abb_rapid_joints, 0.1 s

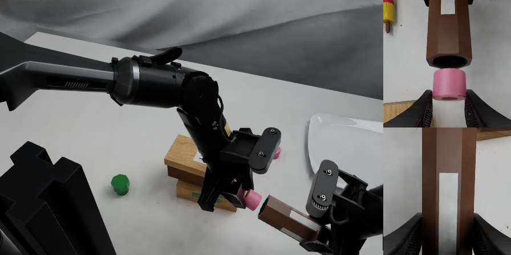R joints 2 78 -35 34 53 -101, 201 -192 116, 6 45 -89, 99 -14 0, 42. L joints -43 107 -75 -26 48 66, 219 -69 139, -3 -45 -89, -98 17 -5, 29. Camera -100 -86 616, 66 23 -72, 32 -95 0
T_ROB_R: MoveAbsJ [1.7,78.2,-34.8,33.8,52.6,-100.6], vmax, fine, tool0;
T_ROB_R: g_MoveTo 42.0;
T_ROB_L: MoveAbsJ [-42.6,107.0,-75.4,-26.3,47.7,65.6], vmax, fine, tool0;
T_ROB_L: g_MoveTo 29.2;

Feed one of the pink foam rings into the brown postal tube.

T_ROB_R: g_MoveTo 31.0;
T_ROB_L: MoveAbsJ [-43.7,108.8,-78.0,-25.4,48.4,62.9], vmax, fine, tool0;
T_ROB_L: g_MoveTo 18.7;
